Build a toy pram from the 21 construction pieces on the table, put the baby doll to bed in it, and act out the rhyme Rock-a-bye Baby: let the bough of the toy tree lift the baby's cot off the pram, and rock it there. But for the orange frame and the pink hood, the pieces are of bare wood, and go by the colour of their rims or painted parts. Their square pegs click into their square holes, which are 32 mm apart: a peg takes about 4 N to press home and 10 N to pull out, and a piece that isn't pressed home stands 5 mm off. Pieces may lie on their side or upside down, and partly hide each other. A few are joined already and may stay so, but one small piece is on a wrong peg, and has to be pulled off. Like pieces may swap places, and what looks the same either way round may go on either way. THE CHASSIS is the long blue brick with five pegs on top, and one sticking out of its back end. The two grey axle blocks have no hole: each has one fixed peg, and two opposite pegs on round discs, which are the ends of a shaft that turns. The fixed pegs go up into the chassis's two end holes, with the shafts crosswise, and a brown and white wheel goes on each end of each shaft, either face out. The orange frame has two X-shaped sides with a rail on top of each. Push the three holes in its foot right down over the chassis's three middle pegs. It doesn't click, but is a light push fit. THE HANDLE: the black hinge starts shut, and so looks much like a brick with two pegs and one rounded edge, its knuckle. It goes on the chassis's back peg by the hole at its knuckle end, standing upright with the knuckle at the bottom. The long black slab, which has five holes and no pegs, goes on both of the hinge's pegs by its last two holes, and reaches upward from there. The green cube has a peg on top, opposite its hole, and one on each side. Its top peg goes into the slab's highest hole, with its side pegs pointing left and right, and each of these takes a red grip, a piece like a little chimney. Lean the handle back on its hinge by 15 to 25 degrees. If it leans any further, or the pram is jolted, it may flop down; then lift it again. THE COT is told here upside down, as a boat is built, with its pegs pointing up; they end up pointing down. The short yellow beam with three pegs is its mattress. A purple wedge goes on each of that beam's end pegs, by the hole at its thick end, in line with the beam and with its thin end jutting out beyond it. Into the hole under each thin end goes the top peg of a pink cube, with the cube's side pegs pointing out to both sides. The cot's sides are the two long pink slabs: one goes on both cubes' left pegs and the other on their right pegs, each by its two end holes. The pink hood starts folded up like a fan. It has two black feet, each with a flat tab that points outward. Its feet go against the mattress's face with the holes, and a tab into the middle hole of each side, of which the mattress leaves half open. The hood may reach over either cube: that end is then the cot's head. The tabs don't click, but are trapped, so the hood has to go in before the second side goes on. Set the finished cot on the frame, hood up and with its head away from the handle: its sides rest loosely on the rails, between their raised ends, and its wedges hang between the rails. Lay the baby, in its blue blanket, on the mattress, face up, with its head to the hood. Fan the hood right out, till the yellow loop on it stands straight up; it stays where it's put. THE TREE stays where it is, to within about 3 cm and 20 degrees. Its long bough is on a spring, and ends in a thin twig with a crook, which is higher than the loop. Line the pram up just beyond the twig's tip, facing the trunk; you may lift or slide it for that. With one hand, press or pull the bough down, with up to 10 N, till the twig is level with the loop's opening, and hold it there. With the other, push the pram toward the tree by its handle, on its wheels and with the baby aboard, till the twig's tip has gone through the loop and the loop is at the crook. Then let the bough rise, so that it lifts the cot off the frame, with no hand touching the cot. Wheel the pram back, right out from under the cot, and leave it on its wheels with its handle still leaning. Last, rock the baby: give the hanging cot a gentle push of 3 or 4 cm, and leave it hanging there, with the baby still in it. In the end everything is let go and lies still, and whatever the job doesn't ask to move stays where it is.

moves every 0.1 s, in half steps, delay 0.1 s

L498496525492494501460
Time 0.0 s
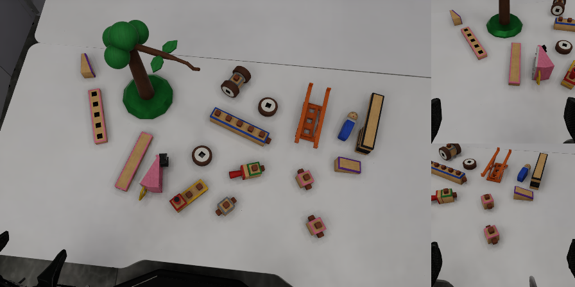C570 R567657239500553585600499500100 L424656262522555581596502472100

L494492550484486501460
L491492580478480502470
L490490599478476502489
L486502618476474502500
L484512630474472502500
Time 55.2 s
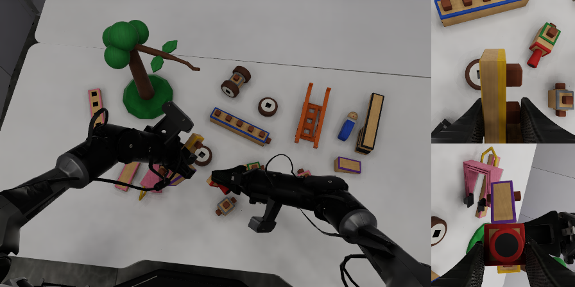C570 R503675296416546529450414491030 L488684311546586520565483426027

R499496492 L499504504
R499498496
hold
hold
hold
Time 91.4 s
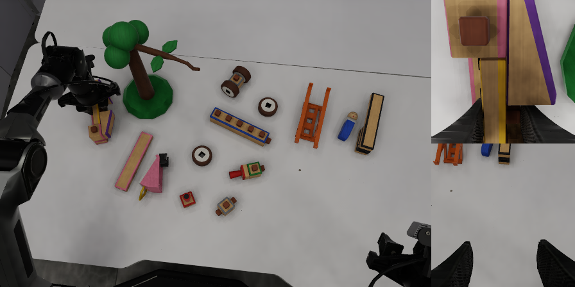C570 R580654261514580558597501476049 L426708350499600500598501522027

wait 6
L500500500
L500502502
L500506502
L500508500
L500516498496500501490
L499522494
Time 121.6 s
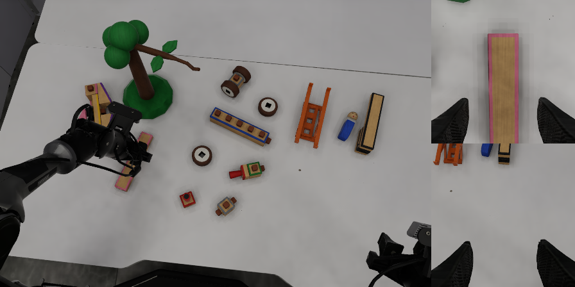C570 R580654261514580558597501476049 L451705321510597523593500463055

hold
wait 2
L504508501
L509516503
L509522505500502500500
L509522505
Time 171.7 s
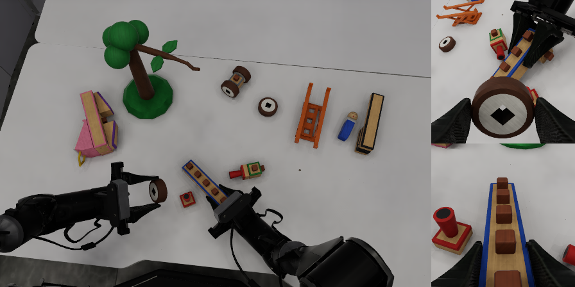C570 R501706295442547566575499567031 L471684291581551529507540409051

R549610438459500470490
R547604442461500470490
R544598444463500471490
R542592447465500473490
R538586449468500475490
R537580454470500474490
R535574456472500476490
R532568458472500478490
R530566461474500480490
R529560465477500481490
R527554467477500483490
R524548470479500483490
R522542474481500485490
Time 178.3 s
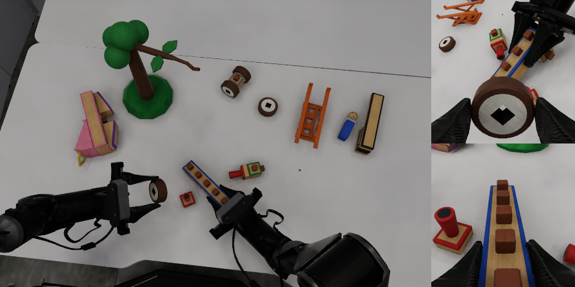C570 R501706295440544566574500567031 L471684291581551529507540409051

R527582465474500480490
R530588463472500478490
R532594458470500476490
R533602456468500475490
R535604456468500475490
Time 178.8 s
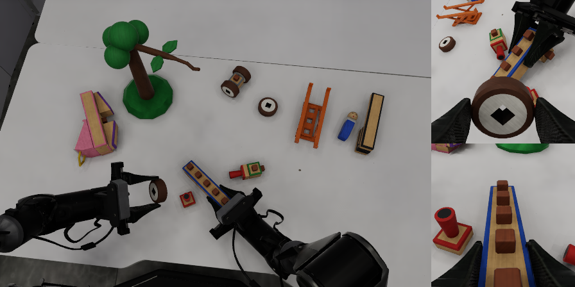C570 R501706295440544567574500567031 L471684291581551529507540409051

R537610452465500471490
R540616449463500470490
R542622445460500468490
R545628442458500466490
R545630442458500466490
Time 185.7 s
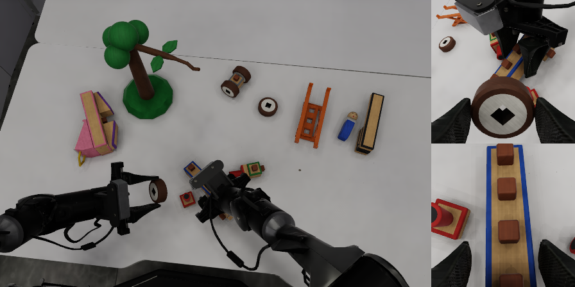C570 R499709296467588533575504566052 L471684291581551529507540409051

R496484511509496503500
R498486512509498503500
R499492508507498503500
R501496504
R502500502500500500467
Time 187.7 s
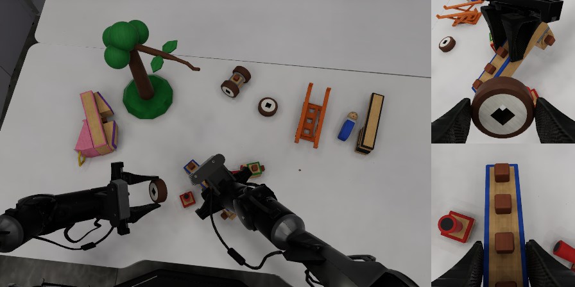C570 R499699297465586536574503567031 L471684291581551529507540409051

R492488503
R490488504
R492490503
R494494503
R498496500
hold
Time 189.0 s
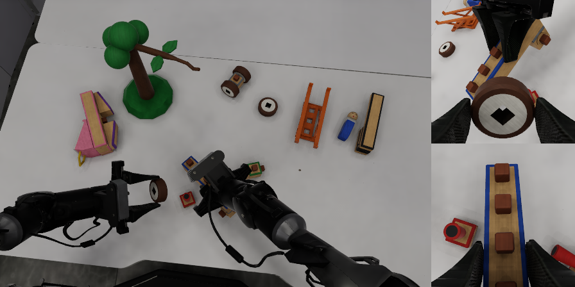C570 R498695298463585537576504565031 L472682291583550526503543410051

R473458537488542536490 L527476504518528499490
R476460540484548541490 L535492503512520500490
R480464542484548541490 L527500502506512501490
R482468541484544539490 L517500503504506499490
R484472541485540535490 L507498507
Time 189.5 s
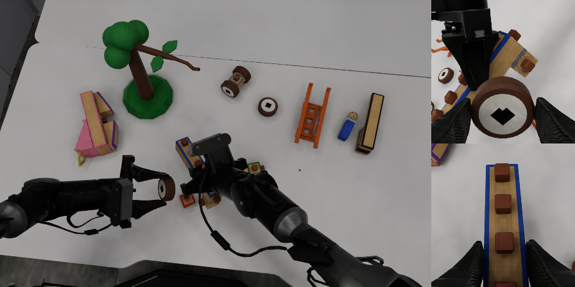C570 R492686305455578542587528542031 L476679291587547518490550414051

R486474539489536532490 L503498508
R490478536490532528490 L503496508
R493480533490528526490 L503496506
R498488527495520517490 L503496506
R501496520497512509490 L503498504
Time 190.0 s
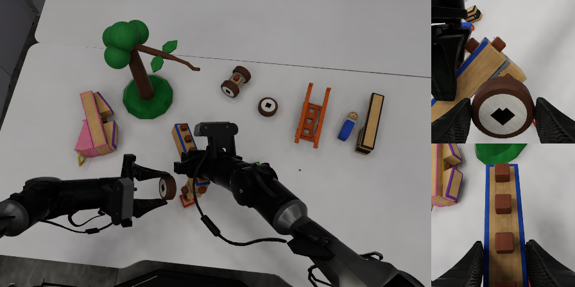C570 R489680310449573546586547521031 L477679291587547518490551414051

R504502514499508504490
R504504512500506502490
R506506509
R506506511
R506506509
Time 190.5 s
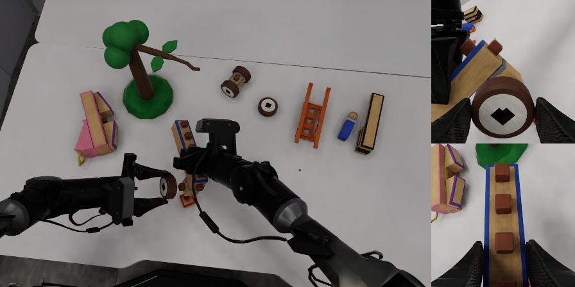C570 R488679311449572547585550517031 L477679292587546518490551415051

R505504505
hold
hold
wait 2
L506502501506504501490
L511504502511506502490
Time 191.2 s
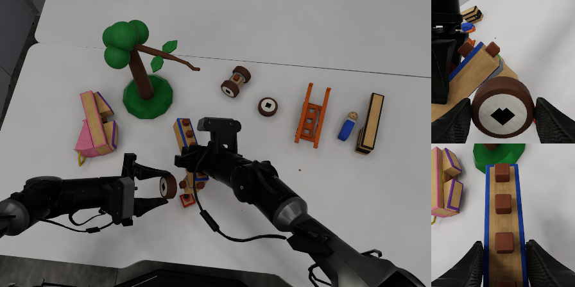C570 R489680312449571548585550517031 L477679292587547518490551415051

L511504502511506502490
L511504502512506502490
L512504502513506504490
L511504502511504502490
L509504503506502501490
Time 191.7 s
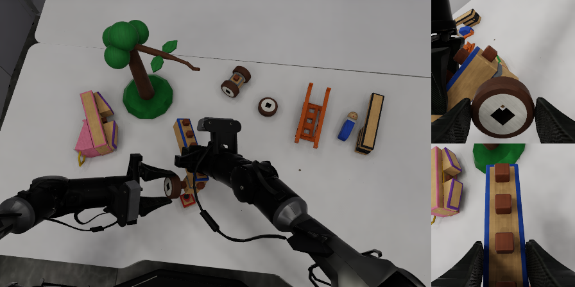C570 R489680312449572548585549517031 L479680292587547518485558420051

L509504503
L507502503
hold
hold
hold
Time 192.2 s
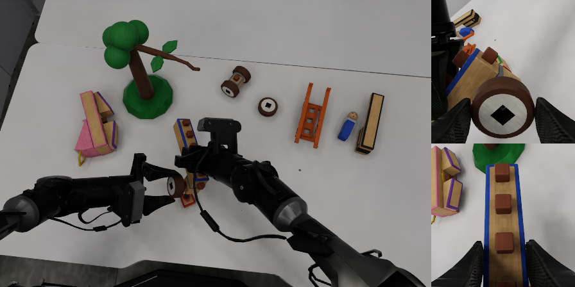C570 R489680312449572548585549517031 L481680292587547518485559421051

hold
L502502500
L504504499
L508504501
L508504501
R494494499 L508504501
R489490498501500504490 L508504499
R485486496 L508504499
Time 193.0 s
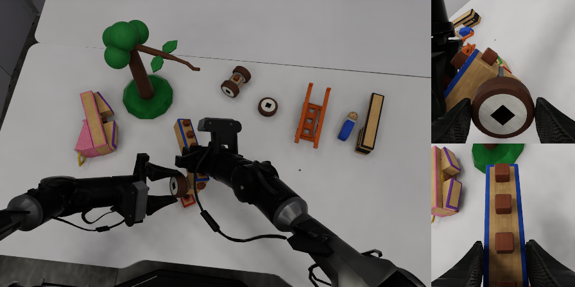C570 R489680312449572548585549516031 L482681293587547518485559421051

R483482497501500506490 L508504497498502500490
R479480497501502508490 L508506497
R479480497501500508490 L506504497
R477474496500502510490 L507506495
R473470494500502512490 L507506495
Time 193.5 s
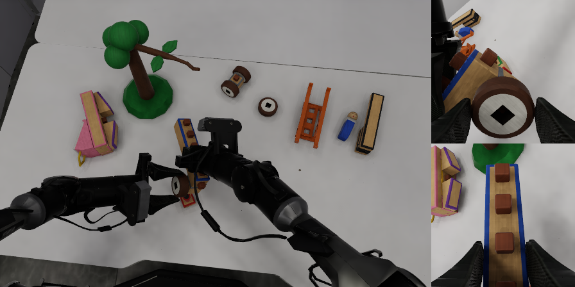C570 R489680312449572548585549517031 L483682293587547518485559421051

R471466495500504512490 L509506494
R467462493500504514490 L509508492
R465460494500504514490 L509508492
R460456492501504516490 L509508491498504500490
R456452491501504518490 L509508491496506501490
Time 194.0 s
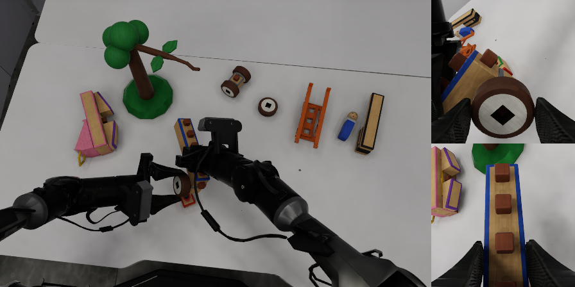C570 R489680312449572548585549517031 L484682293587546519485559421051

R452448489501504520490 L508510489496506501490
R448444490502504522490 L510510488496506501490
R500500500500500500490 L500500500500500500490
hold
R496496499
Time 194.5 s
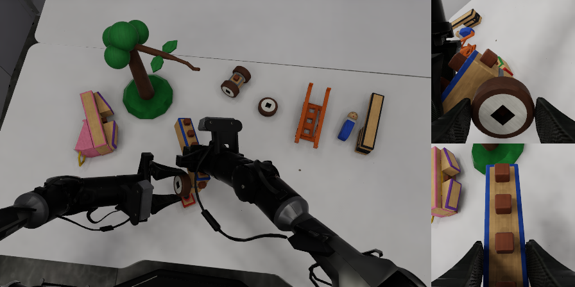C570 R490680312449572548586549517031 L484682293587546518485559421051

R494494499
R494494499 L502502498500500500520
R494494499 L502502498500500500520
R496496499 L500502498500500500514
R496494499
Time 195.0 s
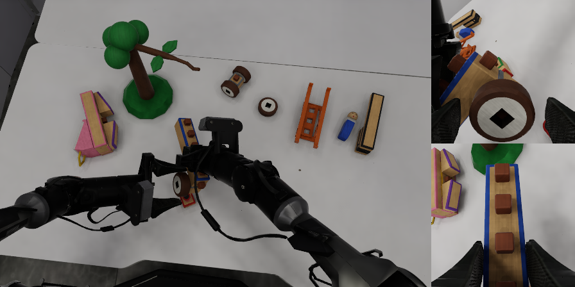C570 R489680312449572548585550516031 L484682293587546518485560421069

R498496500
R498496500
hold
R524480508504502499490 L477490498
R549464514506506499490 L455478495
R573450513508510499490 L446468494500498498500
R593450511506512499490 L452460491501498496500
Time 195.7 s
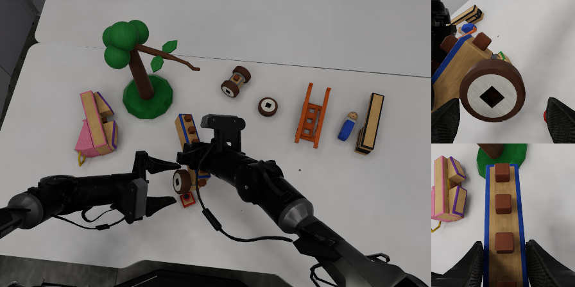C570 R491674313449569551585551516031 L480681294586547520486560421070

R608448503504514497490 L486448525506484487500
R617446497506516497490 L513440557511470478500
R624444488505518495490 L530436586510454472506
R629444481505518495490 L532436610512444472506
R621452474505518495490 L526448611504440475500
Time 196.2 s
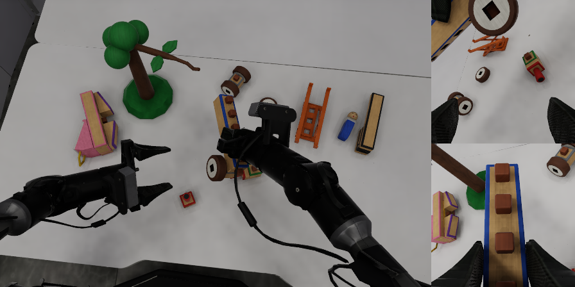C570 R513659315455564562586550511031 L479672303586536537506563423073

R611462472503518495490 L518464602497438478500
R596472468503516493490 L514484585485440482500
R586480468501514494490 L511500571479442483500
R576486470499514494490 L512518553471448486500
R568490471499512496490 L516530538466450487500
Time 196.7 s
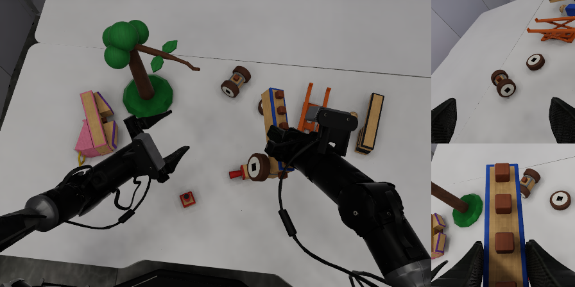C570 R533648310464560572588547505031 L483668321568531567545555430075

R545502479497508496490 L529542518459456486500
R526512488495504497490 L539552504453460487500
R511516492494502499490 L563560490449466486500
R507518495494502499490 L583564485447470484500
R507518495494502499490 L611562494452476481500
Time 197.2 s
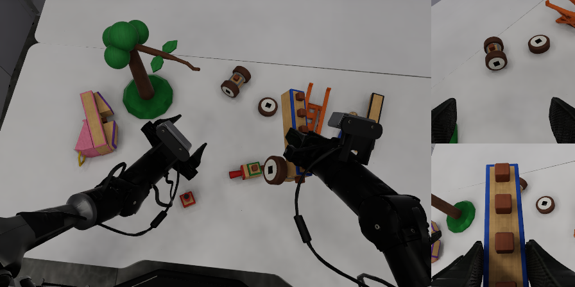C570 R539645308468559574589546502031 L491680323549548572569529434075

R507518495494502499490 L629558506458480478500
R506514497 L635550535474486478500
R504510497 L635544557485490480500
R502506500 L620542582497492482500
R500504500 L609540596503494483500
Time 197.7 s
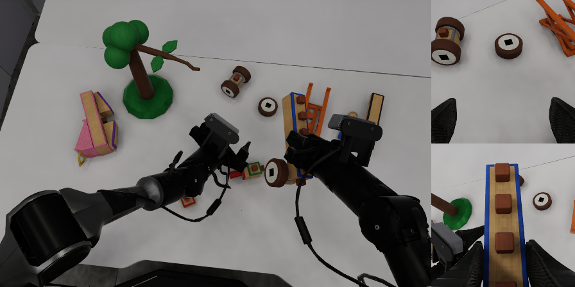C570 R540647307468561573589546501031 L516694329547559566580504440075

L588538593508494485500
L573538590510494486500
L554532574509496491500
L542528562507496493500
L526510538505498495500
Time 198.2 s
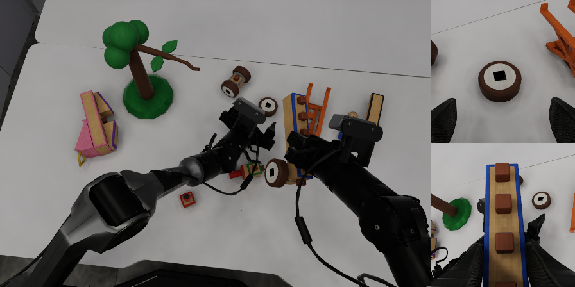C570 R540647307469561573589546500031 L532706345548553570582500443075

L515496520
L508486509
L507480507
L507480507
L505480507
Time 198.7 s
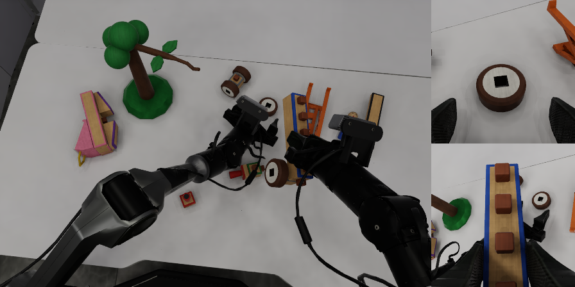C570 R540647307469561573589546500031 L533709348548552571583500444075

L505484505
L502488502
L502490502
L500492502
L500492502
L500492502
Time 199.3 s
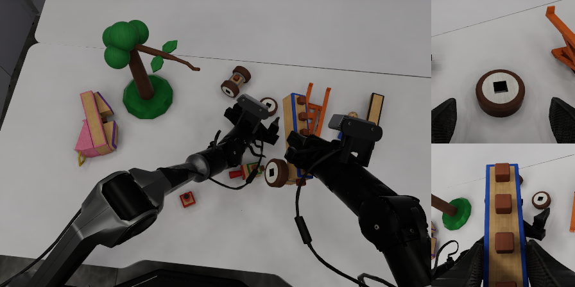C570 R540647307469561573589546500031 L534708349548551571583500444075

L500494500
L502494500
hold
hold
hold
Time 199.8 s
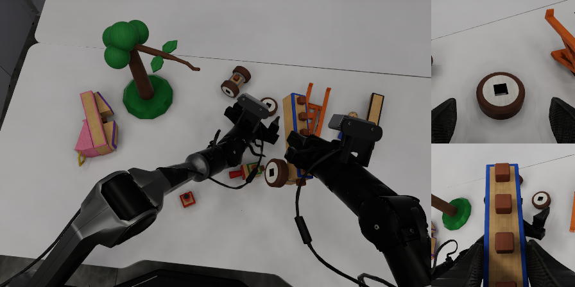C570 R540647307469561573589546500031 L534707349549551571583500444075

hold
L505506505
L508510513
L510516515500502500500
L508532515
L507546517
L509550521
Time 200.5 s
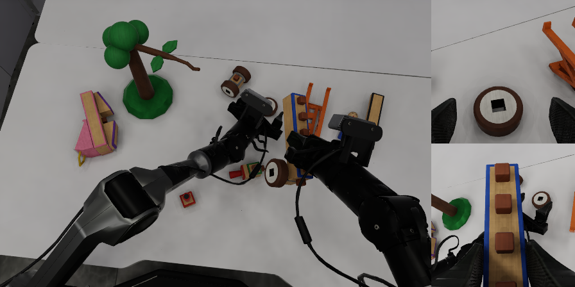C570 R540647307469561573589546500031 L536706352550548572582500443075

L509550519
L507548517
L504542512
L503536508
L501528504
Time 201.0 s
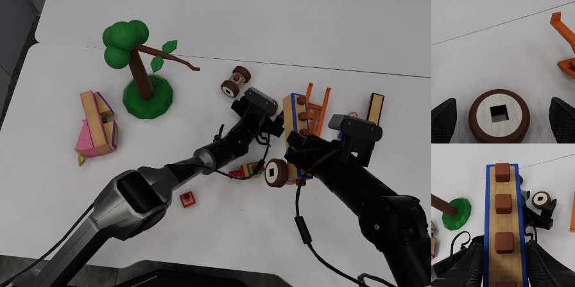C570 R540647307469561573589546500031 L539711356550549572582500443075

L498524500
L496522499496500503465
L496522499498500502465
L496522499498500502478
L495524497496500503492
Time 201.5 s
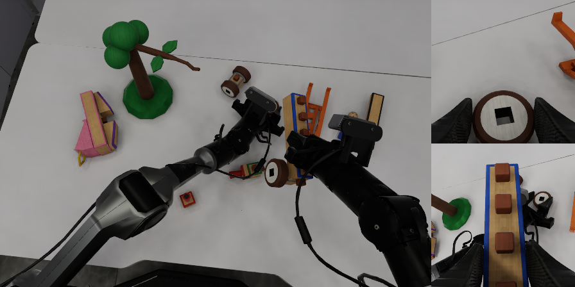C570 R540647307469561573589546500031 L539711356550548572582500443045

L495524497
L495524497
L495522497
L495520497
L495518497
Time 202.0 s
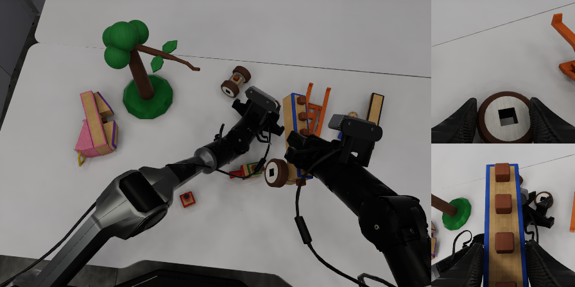C570 R540647307469561573589546500031 L539711357550548572582500443041

L495518497
L495510497
L495502497
L499488494
L501476492
L501464494
L501452494
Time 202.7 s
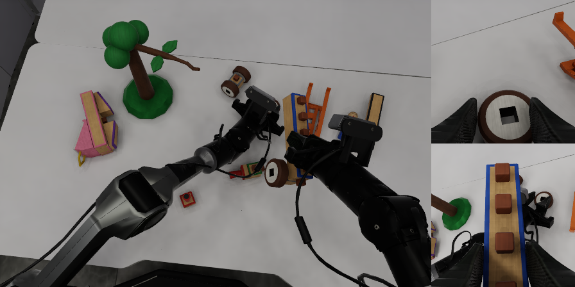C570 R540647307469561573589546500031 L539711356549550571582501443041

L503454495
L506456497
L508456499505502495500
L508456501505502495500
L508456501505500495500
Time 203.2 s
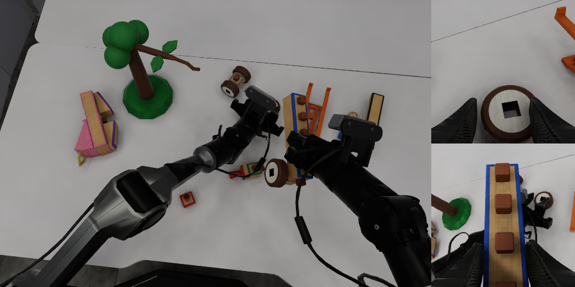C570 R540647307469561573589546500031 L538711356548553570582502443041

L510458500505500495500
L508464501503500495500
L506476499
L504490499
hold
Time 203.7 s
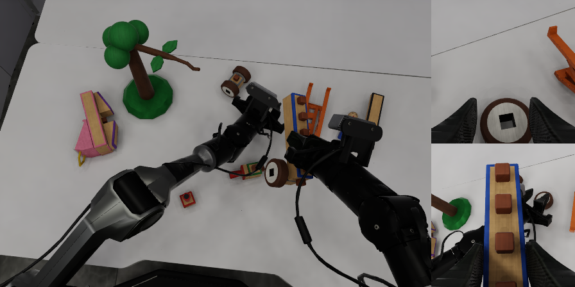C570 R540647307469561573589546500031 L539706356549550571582501443041

hold
hold
hold
L499490496
L497478492500496500500
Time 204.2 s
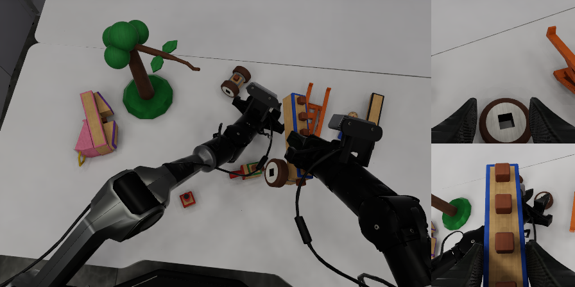C570 R540647307469561573589546500031 L539706355549550571582501443041

L492486477498490502535
L486496466498484502535
L485506468498484502522
L485508472498484500505
L484506478500486500500
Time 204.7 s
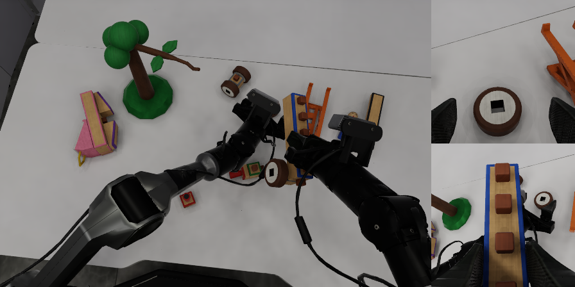C570 R540647307469561573589546500031 L538705350544552573585501448075

L485502482502488500500
L488500486504490499500
L490498487504492499500
L493502497504492499500
L494508503502494498500
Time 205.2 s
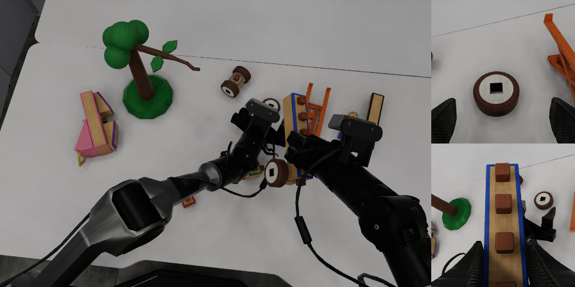C570 R540647307469561573589546500031 L537706346540552576589501454075

L497510507502494500500
L497510507
L497510507
L497510505
L497508505
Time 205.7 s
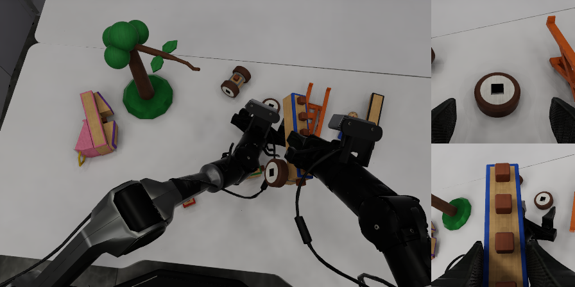C570 R540647307469561573589546500031 L537706346538551577589500455075

L496508503
L496508503
L496508503
L498504502
hold
hold
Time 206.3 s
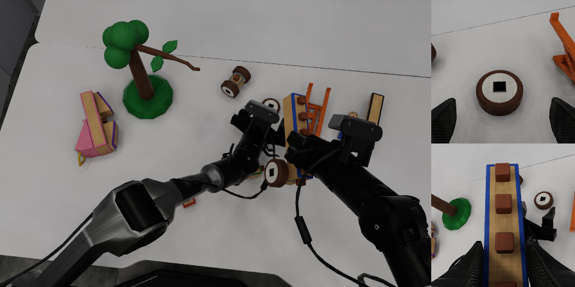C570 R540647307469561573589546500031 L536707347537551578590501456075

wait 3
L500506510
L501514520
L502518524
L502522524498498500500
L506526523
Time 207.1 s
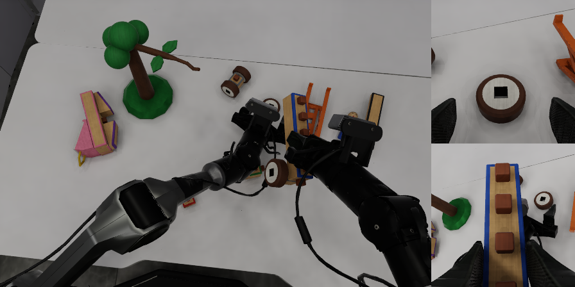C570 R540647307469561573589546500031 L537708349537550578590501457075

L510528525
L510528523
L508528523
L507522517
L506516513
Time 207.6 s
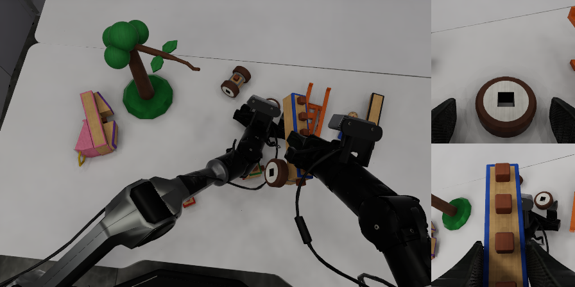C570 R540647307469561573589546500031 L538713354535550579591501459075

L503508508
L503504504
L503500504500502500465
L502500502500502498465
L502502502500502498478
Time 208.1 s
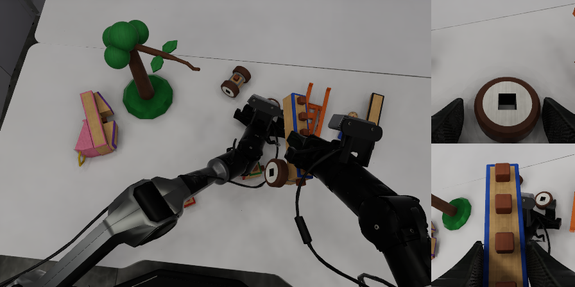C570 R540647307469561573589546500031 L538715355535550579591501459057

L500502502500502500490
L500502502500502500490
L500502500500502500490
hold
hold
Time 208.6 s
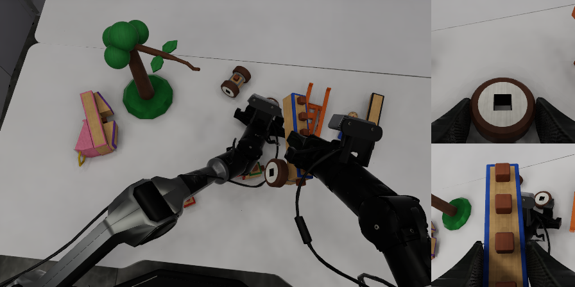C570 R540647307469561573589546500031 L539715355536550579591501458051

L500496498
L498490498
L501474496
L503462493
L505448495
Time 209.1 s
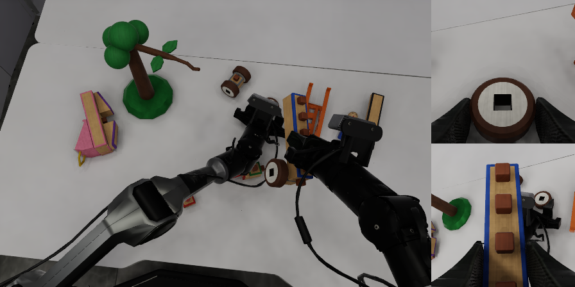C570 R540647307469561573589546500031 L538714355536551578591501458051

L506440497
L506452497
L505466495
L503480495
L503486493
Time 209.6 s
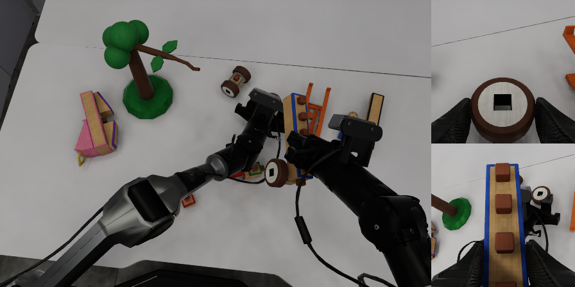C570 R540647307469561573589546500031 L539708355536550578591501457051

L503486493
L503484495
L503484495
L502490498
L500496500
